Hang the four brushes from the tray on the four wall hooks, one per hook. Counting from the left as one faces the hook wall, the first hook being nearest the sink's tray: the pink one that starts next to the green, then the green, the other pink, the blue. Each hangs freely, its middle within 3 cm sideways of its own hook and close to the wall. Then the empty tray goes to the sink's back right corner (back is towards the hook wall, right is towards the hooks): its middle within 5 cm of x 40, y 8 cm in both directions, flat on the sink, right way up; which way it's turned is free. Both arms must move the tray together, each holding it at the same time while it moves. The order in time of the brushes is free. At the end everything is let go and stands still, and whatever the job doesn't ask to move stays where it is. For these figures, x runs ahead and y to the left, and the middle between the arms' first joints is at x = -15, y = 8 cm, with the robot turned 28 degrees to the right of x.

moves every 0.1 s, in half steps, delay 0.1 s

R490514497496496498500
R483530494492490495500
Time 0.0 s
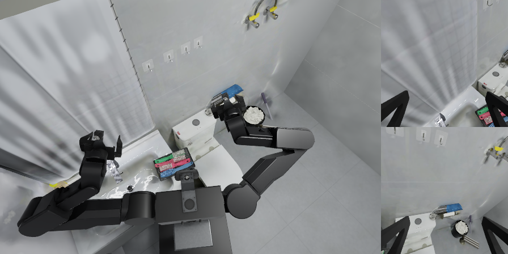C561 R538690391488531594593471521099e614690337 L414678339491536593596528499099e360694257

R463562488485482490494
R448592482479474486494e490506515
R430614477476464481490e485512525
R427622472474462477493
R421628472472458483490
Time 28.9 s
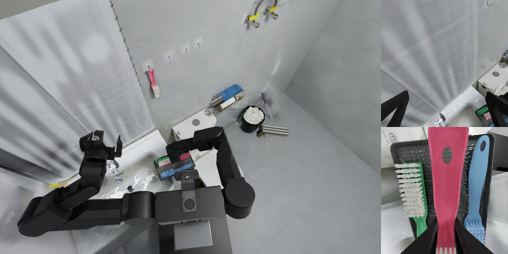C561 R471831367510599503531500405021e533739371 L414678339491536593596528499099e360694257

hold
R504488504502510504490
R509476511505522509490
R522454522506538519490
R533440532507550525490
R540424536505558531490
R537416532502564536490e609480499
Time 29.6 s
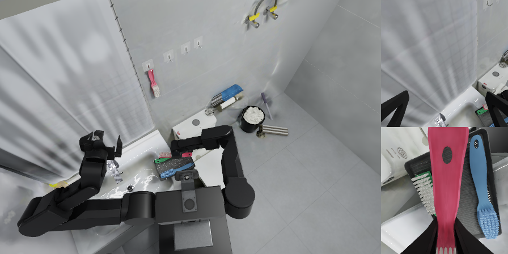C561 R475820375495600509491508401021e548738371 L414678339491536593596528499099e360694257

R535412532500566540490e605484493
R537410534498562538490
R535412534494562542490
R535416534489564543490
R537426526481562544490
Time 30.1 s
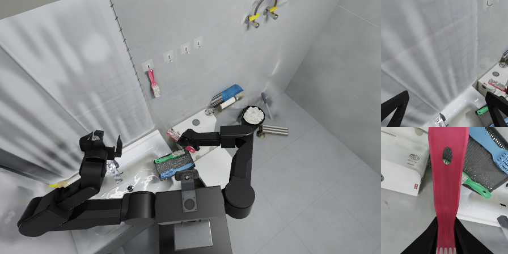C561 R483796387468593518434492425021e572736368 L414678339491536593596528499099e360694257

R535428528479560544490e574526466
R538422536475560546490e566524465
R538418542473556545490
R537420548471558545490
R537426548467560545490
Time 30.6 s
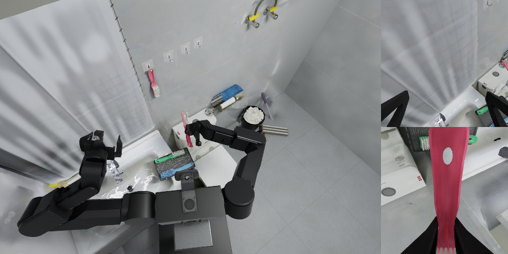C561 R491776395445581521418452468021e586742361 L414678339491536593596528499099e360694257

R533422554469560545490
R530422557469562543490
R520424558467560545490e454558497
R512422558467558547490e425562506
R523424567465562543490
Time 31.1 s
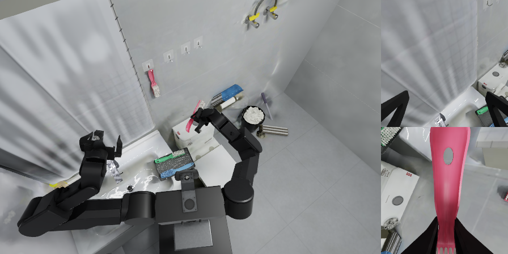C561 R501752409432564538445423531021e583755358 L414678339491536593596528499099e360694257

R517426566463562544490
R536424580459570542490
R544402599454576552490e488476517
R536398598451574561490e500466518
R545426591455564550490
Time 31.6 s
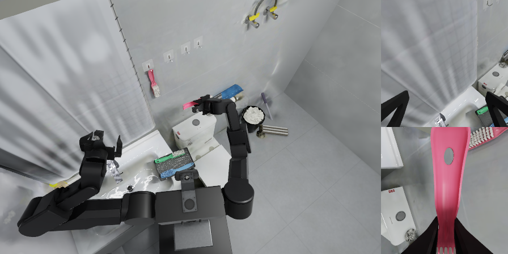C561 R503730424433548557506427568020e574758360 L414678339491536593596528499099e360694257

R536442576463554548490
R525436569468550553490
R508422561472540559490
R506422561474538558490e456478521
R512436560476534552490e468474519
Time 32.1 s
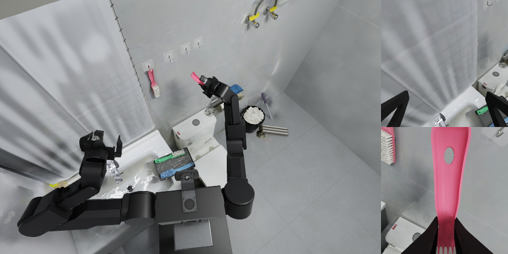C561 R512711442441535573565468569020e567754364 L414678339491536593596528499099e360694257

R508450553481528542490
R491474549484520535490
R471486547487512527490
R467504545490510517490
R468514541493506511490
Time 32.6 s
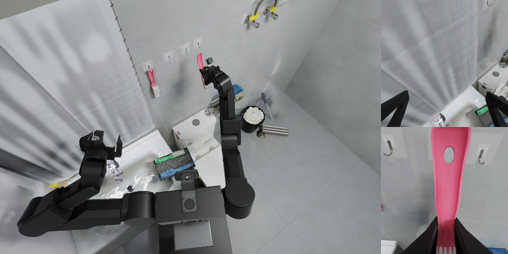C561 R512701454446526580582496557020e559749368 L414678339491536593596528499099e360694257

R462524534493502505490e483488506
R462530534494502501490e487486507
R467526525
R474522517
R481516510
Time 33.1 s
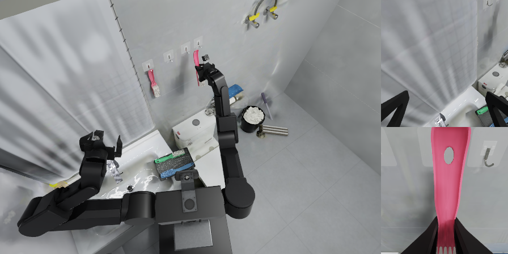C561 R506704460446525580583500556020e556746369 L414678339491536593596528499099e360694257

R487512505
R490508503
R490508503
R490508503
R490508503
R492506501
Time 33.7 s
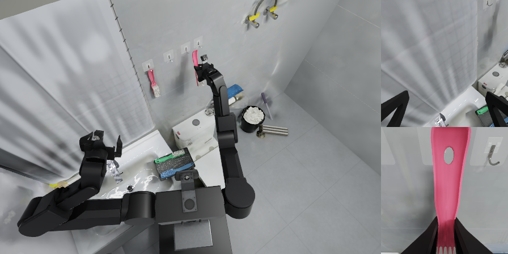C561 R505705460446526580583500556020e555746369 L414678339491536593596528499099e360694257

R496504502
hold
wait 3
R494502503
R487506509
R481510510
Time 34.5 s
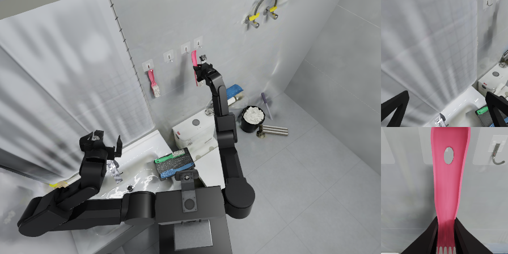C561 R503705461447526580583499555020e554746370 L414678339491536593596528499099e360694257

R481512512
R483512510
R487512511
R491508505
R498504502
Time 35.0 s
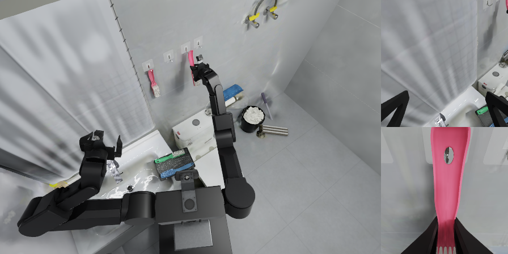C561 R499708463446526580583500556020e552745370 L414678339491536593596528499099e360694257

hold
hold
R498502504
R497504508
R493506509
R491510509
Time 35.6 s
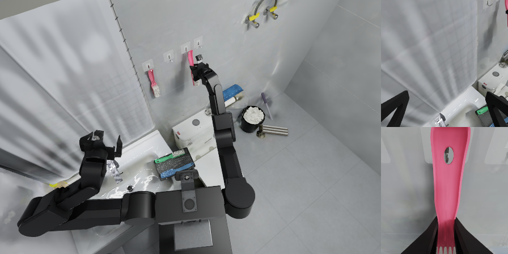C561 R499708465447526580583500555020e551744370 L414678339491536593596528499099e360694257

R491510507
R493510507
R493508509
R493506509
R491506509502500502490
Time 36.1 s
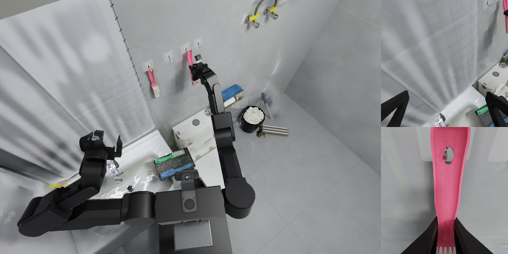C561 R498710467447526581584500555020e551743371 L414678339491536593596528499099e360694257

R491508511506500505490
R489514513511498507490
R488520517515498512490
R486526517515500512490
R486524515515500512490
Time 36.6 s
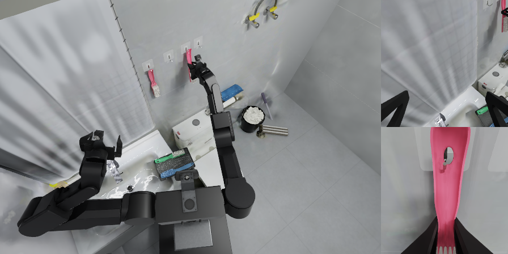C561 R496708471446511583584499555020e550743371 L414678339491536593596528499099e360694257

R487522511509498509490e506508497
R491522507504498504490e508504499
R500520504
R504518502
R506516501
